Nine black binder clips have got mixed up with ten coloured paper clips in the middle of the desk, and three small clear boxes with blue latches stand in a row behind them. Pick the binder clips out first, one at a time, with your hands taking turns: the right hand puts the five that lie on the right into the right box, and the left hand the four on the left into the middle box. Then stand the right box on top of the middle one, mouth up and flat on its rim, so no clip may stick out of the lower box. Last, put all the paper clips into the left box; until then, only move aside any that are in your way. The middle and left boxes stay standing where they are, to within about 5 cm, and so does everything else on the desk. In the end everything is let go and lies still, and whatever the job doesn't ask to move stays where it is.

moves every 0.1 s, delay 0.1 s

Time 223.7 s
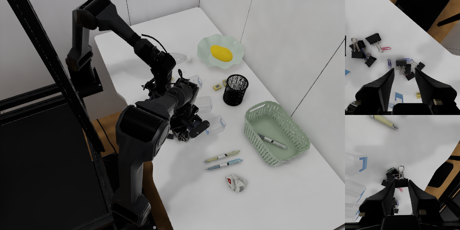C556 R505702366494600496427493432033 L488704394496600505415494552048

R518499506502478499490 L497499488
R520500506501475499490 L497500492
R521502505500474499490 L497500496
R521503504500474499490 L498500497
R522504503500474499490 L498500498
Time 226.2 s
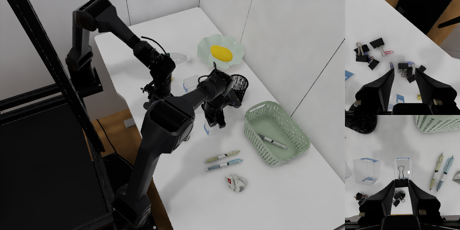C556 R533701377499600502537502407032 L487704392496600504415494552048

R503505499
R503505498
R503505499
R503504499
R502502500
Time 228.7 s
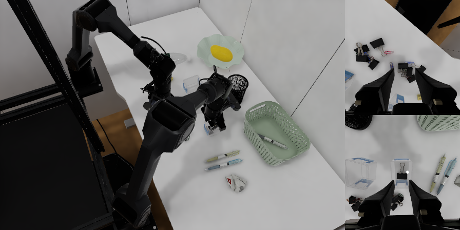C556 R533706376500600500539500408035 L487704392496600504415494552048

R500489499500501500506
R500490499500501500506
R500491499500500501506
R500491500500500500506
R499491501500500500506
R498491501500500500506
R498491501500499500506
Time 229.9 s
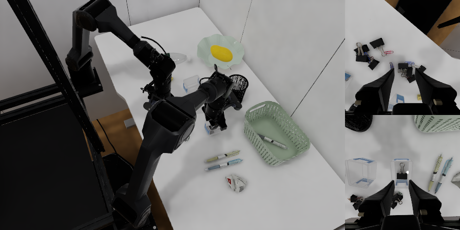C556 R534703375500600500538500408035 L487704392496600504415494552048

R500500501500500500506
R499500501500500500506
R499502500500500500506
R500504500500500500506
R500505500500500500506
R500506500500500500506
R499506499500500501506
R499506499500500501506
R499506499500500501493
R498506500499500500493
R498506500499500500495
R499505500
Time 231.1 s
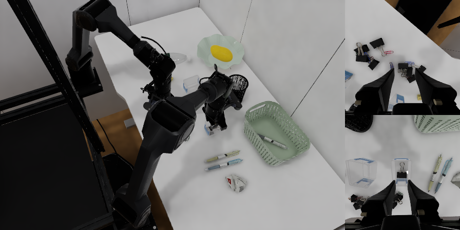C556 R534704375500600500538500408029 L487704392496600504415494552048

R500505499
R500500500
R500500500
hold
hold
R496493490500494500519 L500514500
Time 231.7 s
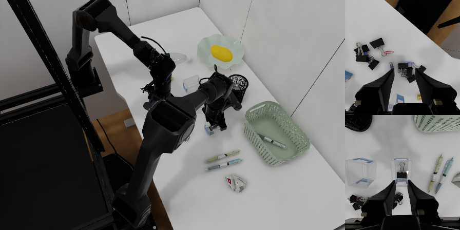C556 R534704375500600500538500408029 L487704392496600504415494552048

R491486481500488501519 L500527500501501500500
R486486471500481501509 L500531500
R486487468501478501500 L501527500
R485492466502477501500 L501518500
R485495466502476501500 L501512501
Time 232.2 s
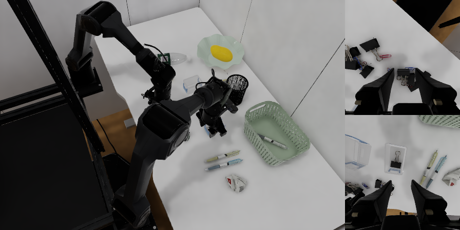C556 R527701363497600499562501421047 L486714391495600504415493552048

R485496466503476501500 L502507501
R485497467503476501500 L502505501
R485498467503477501500 L501503501
R485499467503477501500 L501502502
R491499479503484500500 L501502502
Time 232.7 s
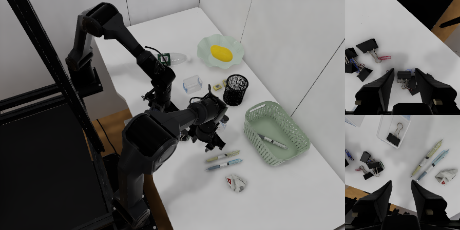C556 R520700348493600499583505445047 L486715391495600504415493552048

R496498491502491499500 L501502502
R500497499502497499500 L501501501500501500474
R501497501 L501501501500501500474
R501497501 L500501501500501500487
R501497501 L501500501500500500491
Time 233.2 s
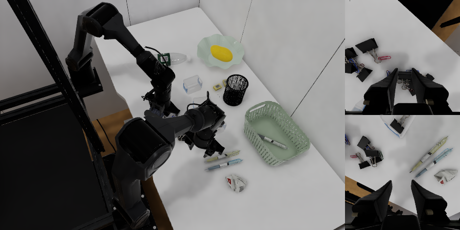C556 R520700347494600500586506449047 L486715391495600504415494552032

R501498501 L500501501500500500491
L500501501500500500491
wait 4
L499499501
L500498501
L500491500
L500484500
L500478500
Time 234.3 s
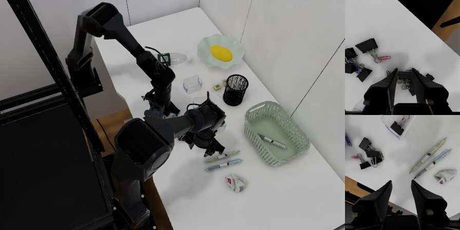C556 R520700347494600501586506449047 L486715392495600505415493552032

L501473500
L504472498
L504474497
L503478498
L503480498
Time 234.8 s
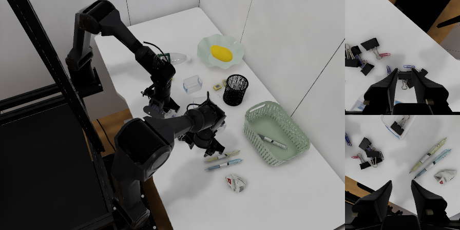C556 R520700347494600501586506449047 L486709392494600506415492552032

L503480497
L503480497
L503480497
L503483497
L503486497
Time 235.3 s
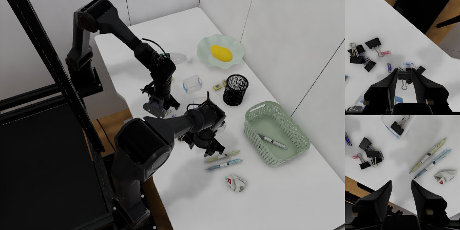C556 R520700347494600501586506449047 L486705392494600506415492552032

L502488497
L502489497
L502489497
L502491497
L501494497
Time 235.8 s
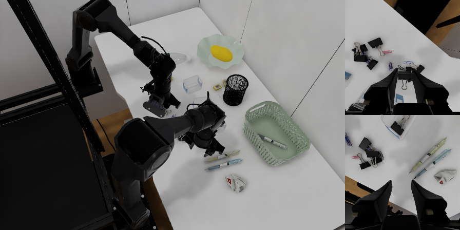C556 R520700347494600501586506449047 L487703392495600505415493552032

L500498498
hold
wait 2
L506499500500492499490
L512498502500484498490
L516497504500477497490
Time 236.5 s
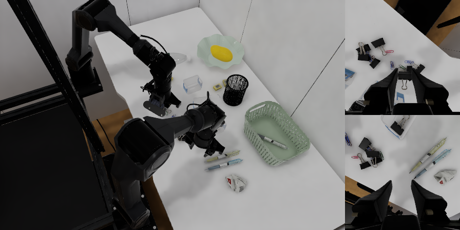C556 R520700347494600501586506449047 L488701391497600504412495548032

L518500506500474497490
L518502507500473498490
L518503508501473498490
L519503508501473498490
L519503508500473498490
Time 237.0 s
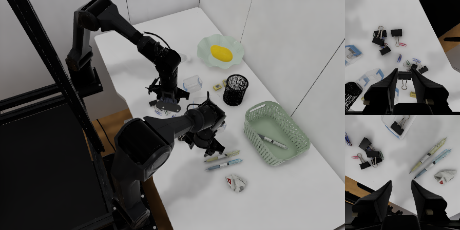C556 R520700347494600501586506449047 L496699392502600502401501511032

L519504508500473498490
L519504509500473498490
L519504509500473499490
L519504509499473499490
L519504509499473498490
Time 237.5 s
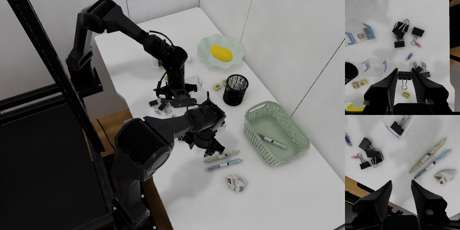C556 R520700347494600501586506449047 L503698394504600502402505480032

L519505508499473498490
L519505508499473498490
L520505508498473498490
L519505508498473498490
L519504508498474498490
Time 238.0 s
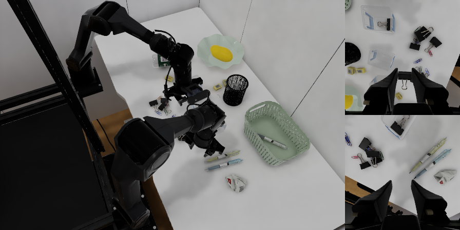C556 R520700347494600501586506449047 L511698395508600501418507444032

L519505508498474498490
L520505508497473499490
L520506509497473499490
L520506509497473499490
L519506508497473498490
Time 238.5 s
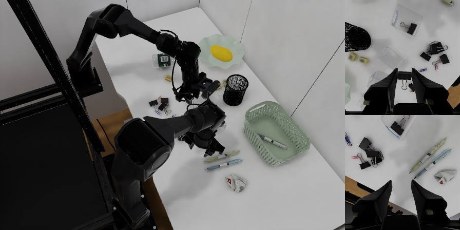C556 R520700347494600501586506449047 L519698397512599500442507419032

L519505508496473498490
L519506508496473498490
L520506508496473499490
L520506508495473499490
L519506508495473499490
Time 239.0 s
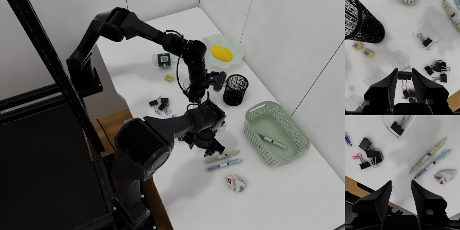C556 R520700347494600501586506449047 L525698399515599500471504405032

L519506507494474499490
L519506507494473499490
R491499512500499500500 L517507506494476499490
R483499523500497500500 L515507506495478499490
R479499529500496500500 L513507505496482500490
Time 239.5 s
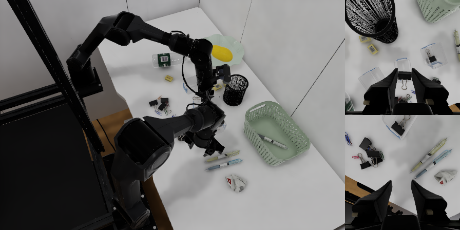C556 R517699351494600502587506452047 L532698401518598499505498400032

R484499523 L510506504497487500490
R487503519 L505506504498492500490
R488505517499499501500 L503506503499495501490
R489506516 L502506503499497501490
R490506515 L502506503
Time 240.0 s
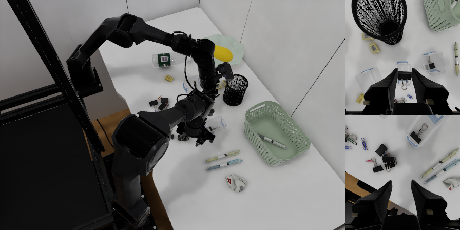C556 R512700357494600501589506454047 L534698401518598499512496401032

R492505513499499500500 L502506503
R494505512 L502505503
R494504511 L502503502
R495504510
R495504509
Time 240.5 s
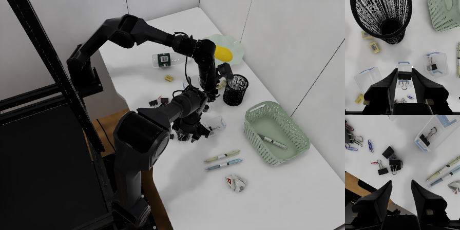C556 R509701361494600501589506455047 L534700402517599499514496401032

R497504509500499499500
R498503507
R500502505
R500502503
R500502503
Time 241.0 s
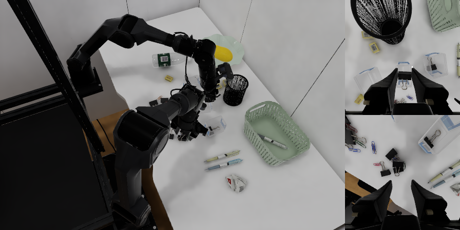C556 R508701363494600501590506456047 L534700402518598499514496401032

R500502503
R500502502
R500502502
hold
hold
hold
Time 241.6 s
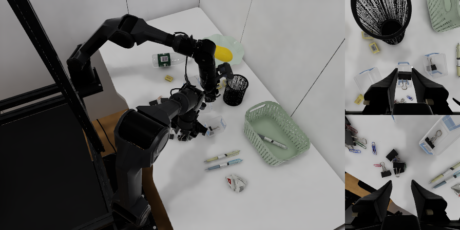C556 R508702364494600501589506456047 L534700402518598499514496401032

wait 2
L501500500500501499490
L503500499
L502505499500501501490
L501509500500501503490
L498512500500501505490
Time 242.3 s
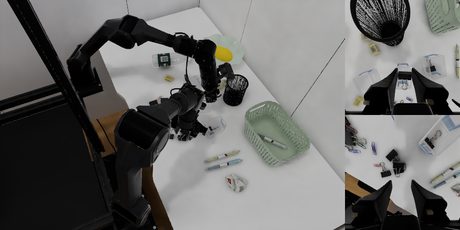C556 R508702363495600501590505456047 L536701401519598498514495401032

L497510501500501505490
L496506502500501504490
L497502502501501503490
L497500502501501502514
L497500501501501502511
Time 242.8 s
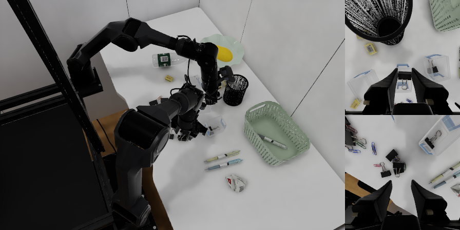C556 R508702363495600501590505456047 L536703401516599497514495401035

L497500502501501502506
L498500501
hold
hold
hold
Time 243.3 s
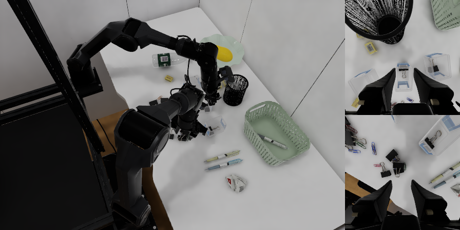C556 R508702363495600501590505456047 L535703402514599498514496401042

hold
L501494500500500498500
L501488500501500495500
L501489500501500495500
L501491500500500496500
L502493499500500497500
L501495498
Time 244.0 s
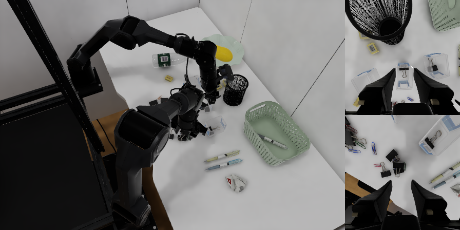C556 R508702363495600501590505456047 L535702402517599498513495401042

L501496499
L501496499
L501496499
L501497499
hold
hold
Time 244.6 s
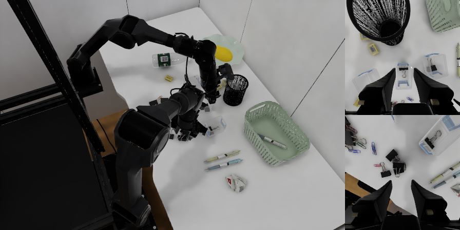C556 R508702363495600501590505456047 L535701402518598498513495401042

hold
hold
L486500506502505500506
L472500512505510501506
L465500515506513501500
L464500515506515501500
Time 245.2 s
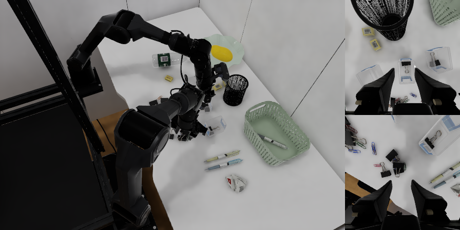C556 R508702363495600501590505456047 L526700405516599501505500400047

L463500515506516501500
L464500515506516501500
L463500514507517502500
L462501512507517502500
L467501509506516502500
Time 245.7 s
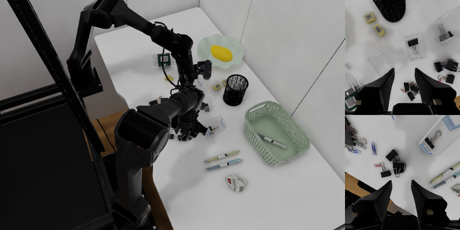C556 R508702363495600501590505456047 L511700411514599505485507401047

L466502507506516503500
L463503507507518503500
L468503505506515503500
L467504503506516503500
L464505502506518504500
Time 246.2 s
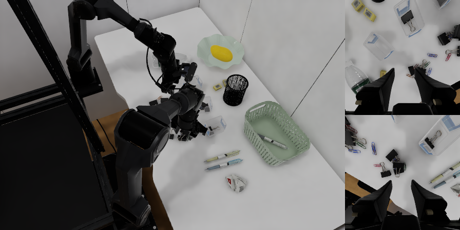C556 R508702363495600501590505456047 L496700413512599510465514407047

L471505501505515503500
R503503513498508498500 L469505500506516504500
R505507526497515496500 L466505499506517504500
R504506523497514497500 L472504499505514504500
R502505516498511498500 L484503500503509503500
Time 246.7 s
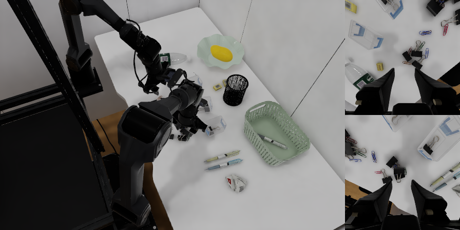C556 R510704371499600500584501445047 L482701413510598515444518419047

R501504510498508498500 L495502501501504501500
R501510505498506499500 L498501501
R500517502498503500500
R500521499
R500522499
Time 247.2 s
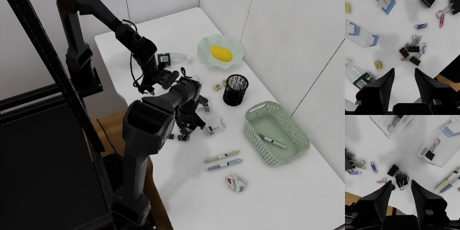C556 R510708373500600498580499441047 L481701413510598515442518420047

R499518497
R499514497
R499508496
R499505496
R499503496
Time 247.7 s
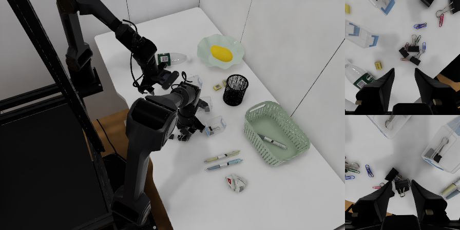C556 R510713374500600498581499441047 L481701413510598515442518421047

R499503496
R498503496
R499502496
R499502497499501500474
R499501498500500500474
R500501499500500500487
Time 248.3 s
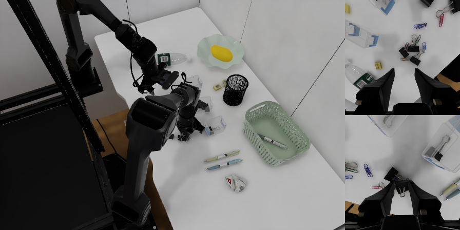C556 R510714373500600498580499440033 L481701413510598515442518421047

R499501499500500500489
R499500499500500500489
R499500499500500500489
hold
hold
hold
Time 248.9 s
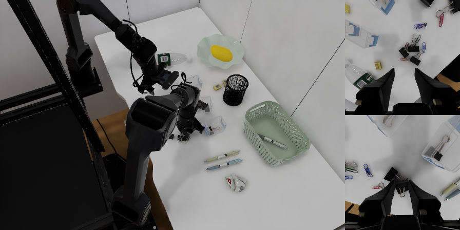C556 R510713373500600498580499440033 L481701413510598515442518421047

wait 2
R500498499
R500492499
R500485499
R500486500
R501482501
R502480503
R502479504
R502479505
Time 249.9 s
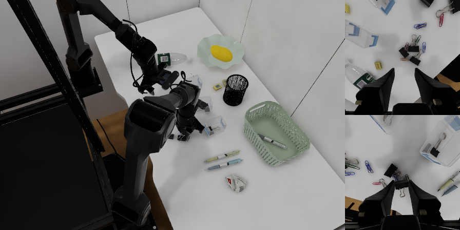C556 R509709372499600497580498440033 L481701413510598515442518421047

R502481505
R502482505
R502482505
R502482505
R502485505
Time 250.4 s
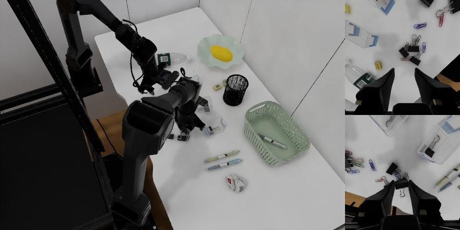C556 R509706372499600496580498440033 L481701413510598515442518421047

R502488505
R502490505
R502490505
R501492504
R500495502
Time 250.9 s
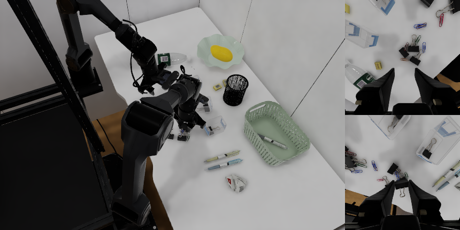C556 R510703373500600498580499440033 L481701413510598515442518421047

hold
hold
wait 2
R514497503501507500490
R529494506501514499490
R527495505501513499490
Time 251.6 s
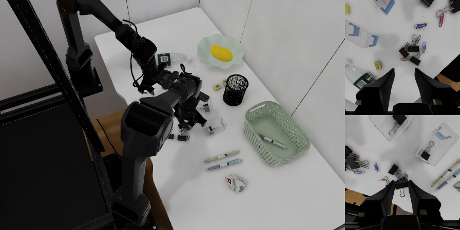C556 R515700375502600500576499435033 L481701413510598515442518421047

R531499503500516500490 L506502490500500501500
R535501503500517500490 L511504480499500502500
R529503502500514500490 L512503480
R532503502500516500490 L513502476497500500500
R535504503500518501490 L514502473497499501500
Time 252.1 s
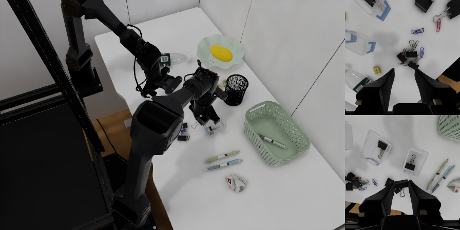C556 R526699377503600502563500422033 L485703408509598515439517423047

R528504502500514501490 L511501477497499501500
R529506501500515501490 L506499485497498500500
R529507502500515501490 L502498493
R528507503501514501490 L501497495
R523507501500512501490 L501497495
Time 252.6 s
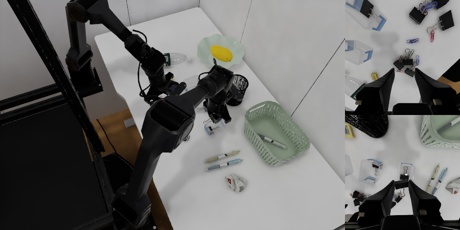C556 R540699380504600503545501410033 L487704404508599513439516422047

R518507500500510501490 L501497496
R510512499499506502490 L501498496
R505515499498503503490 L501498497
R502517498498502504490 L501498498
R501515498498501504490
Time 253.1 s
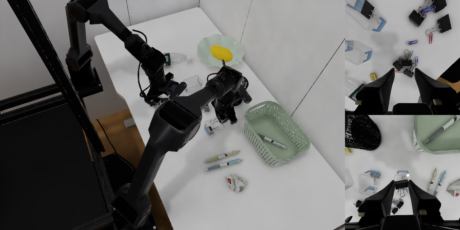C556 R543701380503600503539501408033 L487704403508599512440515421047

R501511497499501503490
R501507498
R501506498499501501514
R501506498499501501509
R501506498
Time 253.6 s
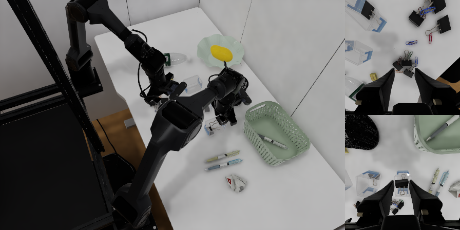C556 R543703380502600502539501408043 L487704403508599512440515421047

R501505498
R501503498
hold
hold
hold
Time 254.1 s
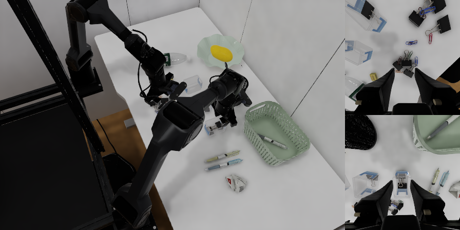C556 R543704379501600502538501407042 L487704403508599512440515421047

hold
R499497500501500499500
R500494500
R500492500501500498500
R499490500
R500490501
R499492501
R499494500
R499495500
R499494500
R499494500
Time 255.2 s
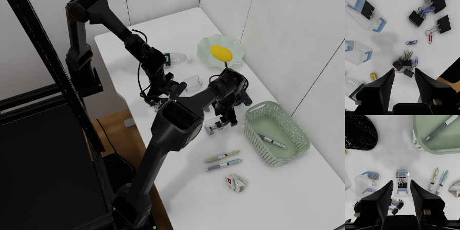C556 R543702380502600503538502407042 L487704403508599512440515421047

R499496500
hold
hold
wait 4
R487500492499492499500 L500513500
R474500484499485499500 L501526499
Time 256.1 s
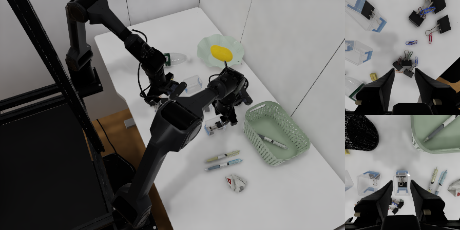C556 R542702378501600502538501407042 L487704403508599512440515421047

R477500487499485499500 L500526499501501501500
R477499489500483498500 L499525500
R474499487501481498500 L499522502
R479499489501484498500 L499517502
R477500488501483498500 L499514503
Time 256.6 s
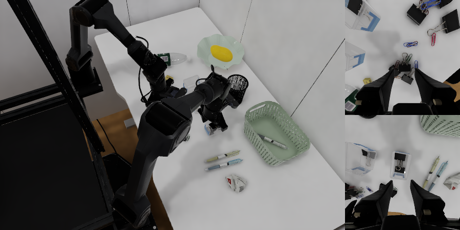C556 R528701370500600500559500419042 L487712402507599512440514421047

R474500486500481499500 L499512503
R479500489500484499500 L499511503
R477501488500482499500 L499509503
R473501486501481499500 L499508503
R478502489501484499500 L499507503
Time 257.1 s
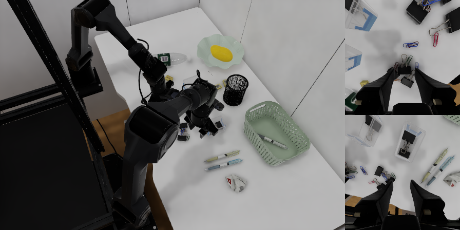C556 R517700364499600498575499433042 L488713401507599512440514421047

R476502488501483499500 L499507503
R473502486501481499500 L499506503
R477502489501483499500 L498506503
R475503488501482499500 L499505503
R472503487501481499500 L499503502
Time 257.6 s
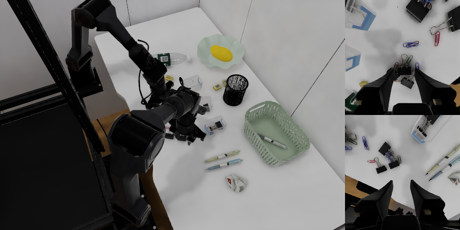C556 R504701356499600498589500454042 L487715402507599513440514422047

R478503490501484499500 L500502501
R476503488501483500500 L500501501500499500474
R474504487501482500500 L500500501500499500474
R477504489501484500500 L500500501500500500487
R487503496501490499500 L500500501500500500490
